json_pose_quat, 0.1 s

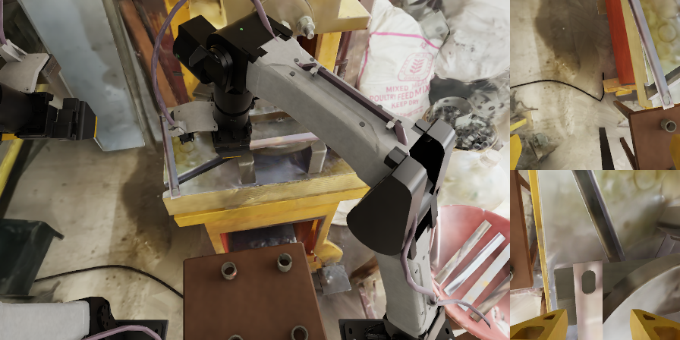R 323 44 923, 27 17 -95, 94 16 30, 38. L 278 317 999, 44 -2 -90, -2 -100 2, 94. Camera -59 -19 1347, 58 2 -81, 0 -100 -2
{"right": {"position": [0.323, 0.044, 0.923], "rotation": [0.051, 0.630, 0.759, 0.154], "gripper": 0.038}, "left": {"position": [0.278, 0.317, 0.999], "rotation": [0.010, 0.974, -0.010, 0.228], "gripper": 0.094}}

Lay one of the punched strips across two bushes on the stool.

{"right": {"position": [0.322, 0.042, 0.907], "rotation": [0.051, 0.631, 0.762, 0.139]}, "left": {"position": [0.279, 0.317, 0.999], "rotation": [0.010, 0.973, -0.009, 0.229]}}
